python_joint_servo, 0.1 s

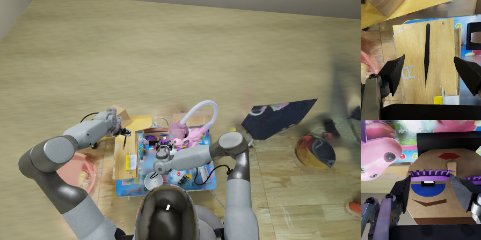R joints 22 78 -84 98 -57 -17 -73, 533 49 99, 70 1 -71, -1 100 0, 55. L joints -70 -64 137 -88 -156 33 -11, 559 291 168, 19 0 -98, -8 -100 -1, 70. Camera 42 -32 1288, 47 -2 -88, -7 -100 -1
right.servo_j([0.391, 1.362, -1.471, 1.713, -0.994, -0.302, -1.281])
right.gripper.move(0.055)
left.servo_j([-1.219, -1.115, 2.383, -1.540, -2.718, 0.585, -0.185])
left.gripper.move(0.070)

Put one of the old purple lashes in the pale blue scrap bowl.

right.servo_j([0.391, 1.361, -1.474, 1.730, -0.998, -0.313, -1.294])
right.gripper.move(0.051)
left.gripper.move(0.071)
